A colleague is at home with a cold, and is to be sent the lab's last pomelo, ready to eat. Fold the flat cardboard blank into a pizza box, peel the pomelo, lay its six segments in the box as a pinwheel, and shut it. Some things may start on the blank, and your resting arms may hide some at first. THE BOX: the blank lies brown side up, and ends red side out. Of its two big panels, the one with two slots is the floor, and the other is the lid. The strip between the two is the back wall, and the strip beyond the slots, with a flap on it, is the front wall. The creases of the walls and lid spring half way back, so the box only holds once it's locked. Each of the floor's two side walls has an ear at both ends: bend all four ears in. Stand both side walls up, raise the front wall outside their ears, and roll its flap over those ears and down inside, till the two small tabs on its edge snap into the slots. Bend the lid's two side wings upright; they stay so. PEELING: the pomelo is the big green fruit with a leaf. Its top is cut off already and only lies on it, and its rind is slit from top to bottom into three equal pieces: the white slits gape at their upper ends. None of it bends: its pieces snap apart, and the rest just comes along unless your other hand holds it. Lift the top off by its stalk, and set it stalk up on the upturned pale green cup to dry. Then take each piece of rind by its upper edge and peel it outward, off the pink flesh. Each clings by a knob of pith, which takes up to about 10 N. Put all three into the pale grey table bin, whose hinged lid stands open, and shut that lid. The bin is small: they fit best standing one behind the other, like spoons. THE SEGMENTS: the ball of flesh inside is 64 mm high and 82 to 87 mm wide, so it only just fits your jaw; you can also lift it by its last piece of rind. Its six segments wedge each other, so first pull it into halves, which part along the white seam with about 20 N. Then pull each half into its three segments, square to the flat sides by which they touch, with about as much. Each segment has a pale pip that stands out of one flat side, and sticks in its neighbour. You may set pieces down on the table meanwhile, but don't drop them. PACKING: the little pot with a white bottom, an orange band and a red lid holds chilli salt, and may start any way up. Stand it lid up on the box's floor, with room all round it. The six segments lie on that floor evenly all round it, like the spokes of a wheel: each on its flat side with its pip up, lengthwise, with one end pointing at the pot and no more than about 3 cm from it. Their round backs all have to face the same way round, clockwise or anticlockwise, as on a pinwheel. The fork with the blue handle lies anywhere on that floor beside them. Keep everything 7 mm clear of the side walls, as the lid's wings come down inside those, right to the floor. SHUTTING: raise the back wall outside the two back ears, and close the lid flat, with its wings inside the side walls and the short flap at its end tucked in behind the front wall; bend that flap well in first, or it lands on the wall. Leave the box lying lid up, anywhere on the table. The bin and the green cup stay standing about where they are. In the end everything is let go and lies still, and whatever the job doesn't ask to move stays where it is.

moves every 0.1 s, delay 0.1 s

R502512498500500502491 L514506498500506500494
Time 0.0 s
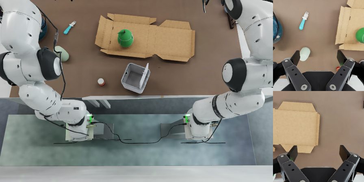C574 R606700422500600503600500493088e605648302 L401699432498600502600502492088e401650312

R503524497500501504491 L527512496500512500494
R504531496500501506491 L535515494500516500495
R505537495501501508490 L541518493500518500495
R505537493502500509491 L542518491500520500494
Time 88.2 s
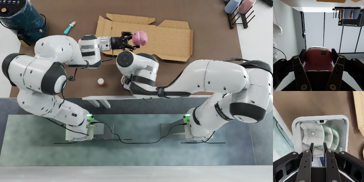C574 R493740337505599515542484589013e598646284 L505732388600500506494500600064e409648303

R507425517483497505488
R519445507486497505488
R530465495489497504500
R540480482492496503500
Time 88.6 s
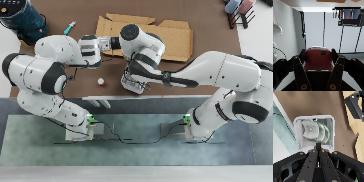C574 R497722343502600505544495590001e602646282 L505732388600500506494500600064e409648303

R546489474494496502500
R547493472496496502500
R545495474496496503500
R540496476496496503500
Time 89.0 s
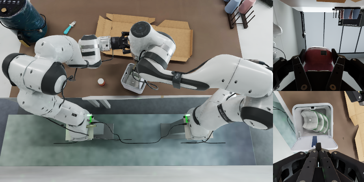C574 R507721339503600504544495590001e609646278 L505732388600500506494500600064e409648303

R530496481495496503500
R521501485495496503500
R514506488495496503500
R510509490495496503500
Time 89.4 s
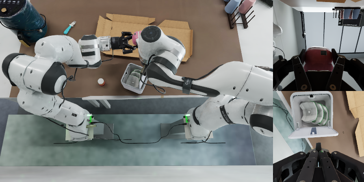C574 R515721336503600504544495590001e616647272 L505732388600500506494500600064e409648303

R507508491495496503500
R505507492495496504500
R504505492496496505500
R504504492496496505500
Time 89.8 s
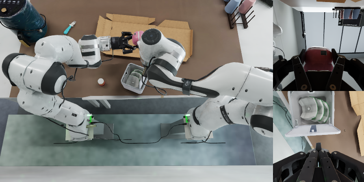C574 R516725335504600503544495590001e616647272 L505732388600500506494500600064e409648303

R504503492496496505500
R504500492496496505500
R503498492496496505500
R502496493496496505500
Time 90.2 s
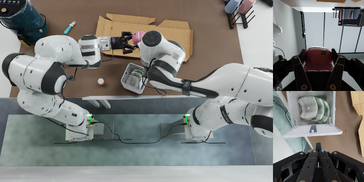C574 R517727335504600503543495590001e617647272 L505732388600500506494500600064e409648303

R502495493496496505500
R502494493496496505500
R502494493496496504500
R502495493496497504500
R502495493496497504500
R502495493496497504500
R502495493496497504500
R502495493496497504500
R503495495497497504500
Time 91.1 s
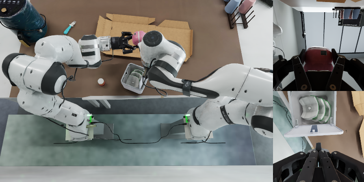C574 R517727334503600502543497590001e617648271 L505732388600500506494500600064e409648303

R503496497498497503500
R503498498
R501500498
hold
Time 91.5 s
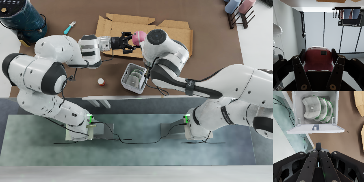C574 R518726333500600501541499591001e619648270 L505732388600500506494500600064e409648303

hold
hold
hold
hold
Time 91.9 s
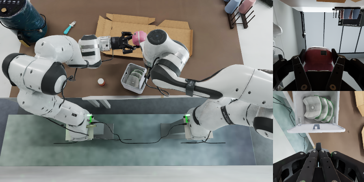C574 R518726333500600500541500591001e619648270 L505732388600500506494500600064e409648303

hold
hold
R499507500
R498515500
R498522499
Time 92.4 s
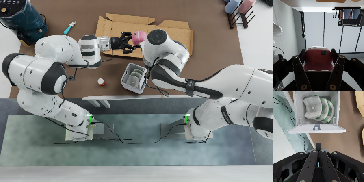C574 R517727333500600500540500591001e619648270 L505732388600500506494500600064e409648303

R497526498
R497520498
R497512498
R487505502
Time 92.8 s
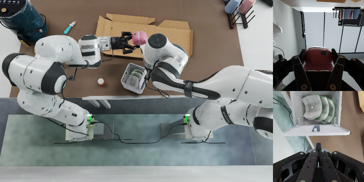C574 R518733333499600500541500591001e619648270 L505732388600500506494500600064e409648303

R477502506
R469502509
R463503512
R459506514499500497500
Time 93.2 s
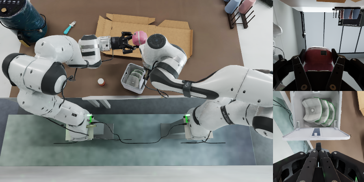C574 R514733334497600501540500592001e617647272 L505732388600500506494500600064e409648303

R458509515498501497500
R459513516499501497500
R460516516499502497500
R462518515500502497500
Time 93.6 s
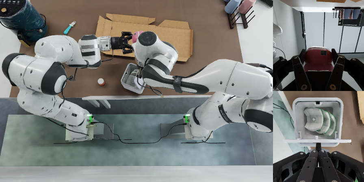C574 R506735337497600500539501592001e610646277 L505732388600500506494500600064e409648303

R464520514500502497500
R469505513500503497500
R473490513500505497500
R489480515499512499500
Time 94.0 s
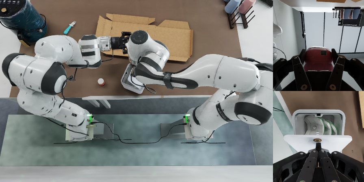C574 R499739340497600499539503592001e603646282 L505732388600500506494500600064e409648303

R505477516496519500500
R519482516494524501500
R528486515492526503500
R532488513492527504500
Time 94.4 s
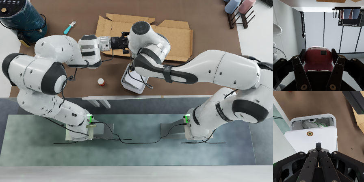C574 R500733347492600495555508583001e603646283 L505732388600500506494500600064e409648303

R535490510492528504500
R536492507492528504500
R536492505492528504500
R536492505491528504500
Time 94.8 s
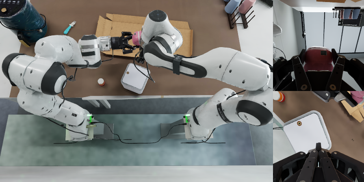C574 R509730353485598491572517568001e608646280 L505732388600500506494500600064e409648303

R535492506491528504500
R535493507491528504500
R534493506491528504500
R534493506491527505500
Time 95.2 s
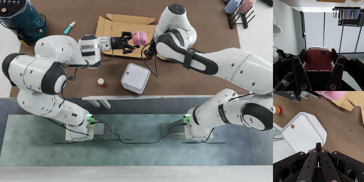C574 R519728357475596489585527545001e613647275 L505732388600500506494500600064e409648303

R534492506491527505500
R533492507491528505500
R533492507491528505500
R532492507490528505500
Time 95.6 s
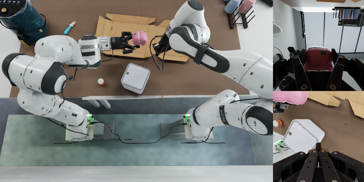C574 R530725362465593490592537516001e618648269 L506732388600500506494500600064e409648303

R531492507490527505500
R528492508489527505500
R526492508488526506500
R521491508486525506514
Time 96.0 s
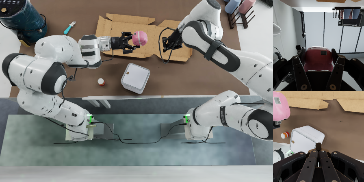C574 R539723367456590492590543492001e620649265 L505732388600500506494500600064e409648303

R517490508485524506507
R512490508483523507513
R508489508482523507500
R505488508480521507513
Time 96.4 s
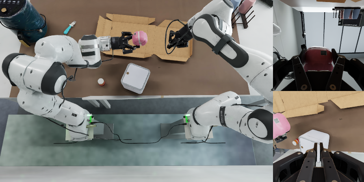C574 R545719371445583493579549463013e621650263 L506732388600500506494500600064e409648303

R502487510479520507508
R498487512478519508516
R495487515477518508510
R493489517476517508518
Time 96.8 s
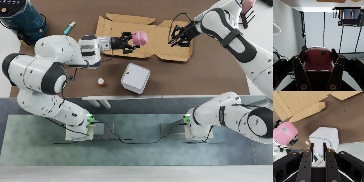C574 R546715373434575492564549440029e621650264 L506732388600500506494500600064e409648303

R492490519476516508511
R491490520475516508519
R490490520475516508510
R490490519475515508519
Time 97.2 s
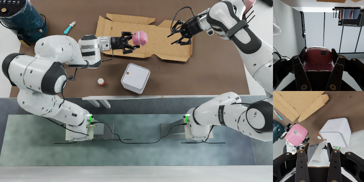C574 R544712377425566491548543424044e620649267 L506732388600500506494500600064e409648303

R490490518475515508510
R490490518475515508519
R489490518475515508510
R487492517476514508519
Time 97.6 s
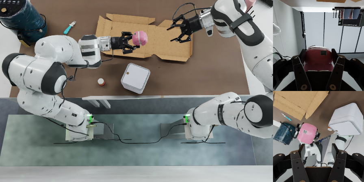C574 R542708382417555492529531410063e619648271 L506732388600500506494500600064e409648303

R485494517476514509510
R478500517476513509518
R471507517476514508509
R466517512481510505510
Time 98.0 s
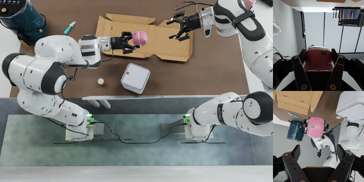C574 R538704387409541497510513401085e617647274 L506732388600500506494500600064e409648303

R464523507487505502500
R463524502491502499500
R471518501493500498500
R474516500494499498500
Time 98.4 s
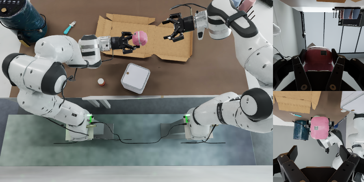C574 R531709388408538499504506400087e615647277 L506732388600500506494500600064e409648303

R477513500495499499500
R477513501495499499500
R478514500496499498500
R478514500496498498500
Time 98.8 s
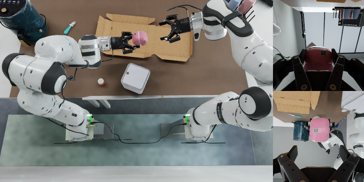C574 R528711388407538499503504400087e614646278 L506732388600500506494500600064e409648303

R479513500497498498500
R479513500497498498500
R479513500497498499500
R481511500497498499500
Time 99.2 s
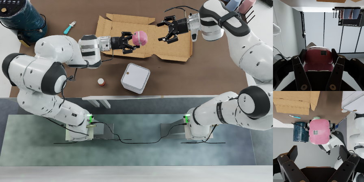C574 R526713388408538499503503400087e614646280 L506732388600500506494500600064e409648303

R484510500498498499500
R486509500498498498500
R487508500499498498500
R487507499498498499500
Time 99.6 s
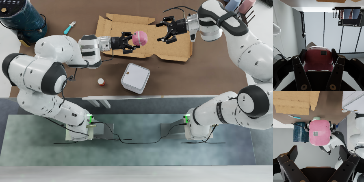C574 R525714388408538499502503400087e613646280 L506732388600500506494500600064e409648303

R487507499498498499500
R487507499498498499500
R487507499498497499500
R478511498499498496500
R469516497500498494500
R462519497500498493500
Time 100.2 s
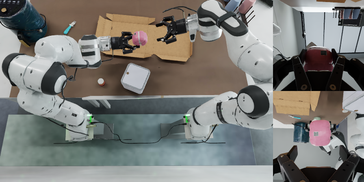C574 R524714389408539499502503400087e613646280 L506732388600500506494500600064e409648303

R459520496499498493500
R462519497498499495500
R466517499497499496500
R474513500496499498500
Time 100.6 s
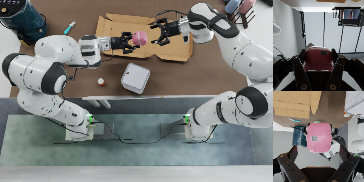C574 R516718387410544501502506400087e611646281 L506732388600500506494500600064e409648303

R476512501496499498500
R477510502497499499500
R476510501497498499500
R477508501497498499500
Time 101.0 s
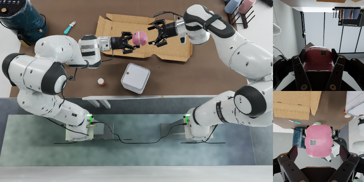C574 R513720387411545501501505400087e610646283 L506732388600500506494500600064e409648303

R477508501498498499500
R476508502498498499500
R475508502498497499500
R475509502498497499500
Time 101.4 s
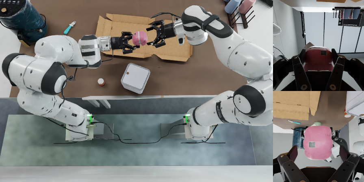C574 R511721387411545501501504400087e609646284 L506732388600500506494500600064e409648303

R477508503499497499500
R479507503
R481506503
R482505503
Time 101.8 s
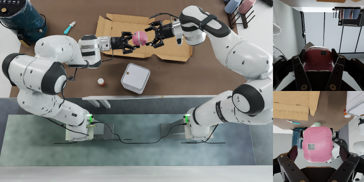C574 R509722387411545500502504400087e608646285 L506732388600500506494500600064e409648303

R483504502499498499460
R483504502499498499460
R483504502499498499460
R483504501498498499460
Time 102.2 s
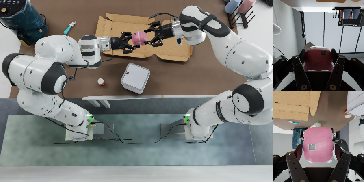C574 R510723387411545501501504400064e608646285 L505732388600500506494500600064e409648303

R483504501498497499460
R483504501498497499460
R483504501498497499460
R483504501498497499490
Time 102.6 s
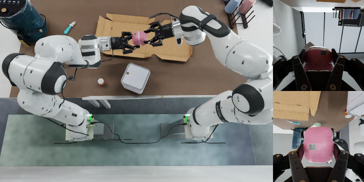C574 R510723387411545501501504400064e608646285 L505732388600500506494500600064e409648304

R483504501498497499490
R483504500498497499490
R485503499 L503499498
R488502497 L505498497
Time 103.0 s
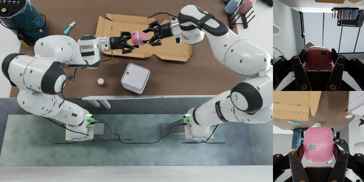C574 R508723388411545500502504400064e607646287 L504733389600500508492501600064e408648304

R491501496 L508497495
R492500495 L509496495
R492500495 L510496494
R492500495 L510496494
R492500495 L510496494
R492500495 L510496494
R492500495 L510496494
R492500495 L510496494
R492500495 L510496494
R492500495 L510496494
R492500495 L510496494
R492500495499499500518 L510496494
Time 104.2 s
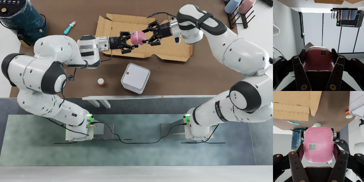C574 R507724389411546500502504400064e606646288 L503733389600501508492501600064e408648304

R492500495499499500518 L510496494
R492500495499499500518 L510496494
R493500496499499500514 L509496495
R498500499 L504497500
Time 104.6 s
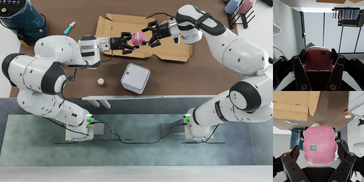C574 R505724387411546498504504400081e606646288 L505733387600500506494501600064e409648303

R501499502 L499499505
R503499502 L497500507
R503498502 L497501506
R503498502 L496502506
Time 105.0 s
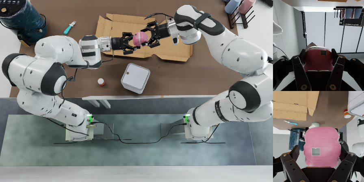C574 R504724387411546498505504400082e606646288 L506732386600500505495500600064e409648303

R503498501 L496502505
R503499501 L496502505
R503499501 L496502505
R503499501 L496502505
R503499501 L496502505
R503499501 L497502505
R503499501 L497502504
R503499501 L499502503
R503499501 L500502502
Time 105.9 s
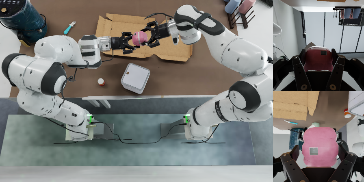C574 R504724387411546498504503400082e606646288 L506732387600500506494500600064e409648303

R503499501 L500502502
R503499501 L500502502
R503499501 L500502502
R503499500 L500502502
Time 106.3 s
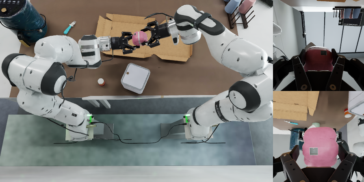C574 R505724387411546498503503400082e606646288 L505732387600500506494500600064e409648303

R502499500 L500502501
R501499499
R501499498
R501499498
R501499497
R501499496
R501499496500500500460
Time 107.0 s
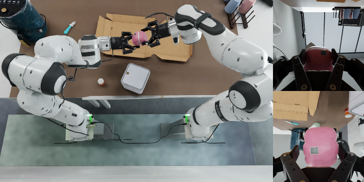C574 R505724388411546498503503400082e606646288 L505732388600500506494500600064e409648303

R501499496500500500460
R501499496500500500460
R501499496500500500460 L502500499
R501499496500500500460 L502500499
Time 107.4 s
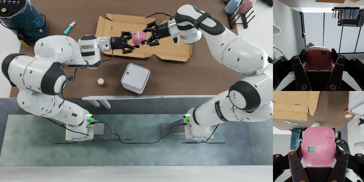C574 R505724388411546498503503400065e606646288 L505732388600501507493500600064e409648303

R501499496500500500460 L502500499
R501499496 L502500499
R501499496 L502500499
R501499496 L502500499
R501499496 L502500499
R501499496
R500499497
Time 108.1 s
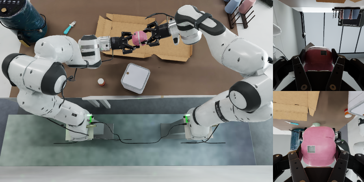C574 R505724387411546499503502400065e606646288 L505733388600500506494500600064e409648303

R499499498
R499499499
R501499499500499496490 L499500501
R503498499500499492490 L498500501
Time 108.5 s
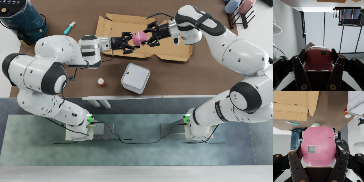C574 R506724387411546499502502400065e606646287 L506732387600500506494500600064e409648303

R505497499501499488490 L497500501
R507497499501499486490 L495501502
R508497501502499485490 L493502503
R510497502502499485490 L490504504
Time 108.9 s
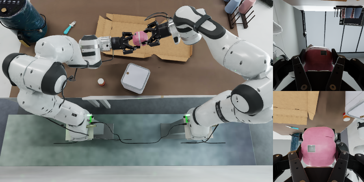C574 R506723386416554499502502400065e607646285 L506732387600499505495500600064e409648304

R512497503502499485490 L487506504
R515497504502499486490 L484507505500498502490
R518497504502499489490 L480509505500497503490
R522496505501499491490 L476510505500497503490
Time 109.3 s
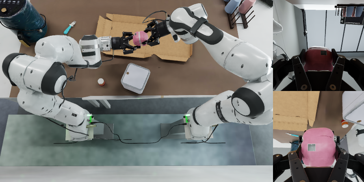C574 R507723386423564499502502400065e607646283 L507731386600498504496500600064e409648304

R525496505501499494490 L471511505500497503490
R525495505501499496490 L469511504500497503490
R520496503500498497490 L474509500
R517499500500498497490 L481505494
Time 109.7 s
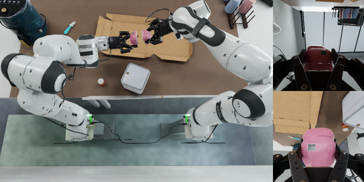C574 R513721387426567501501503400065e608646281 L500733390600500508492501600064e408648304

R515501499500497498490 L485504491
R515501499500497498490 L485503491
R514501499500497498490 L485502491
R513501499500497498490 L485501492
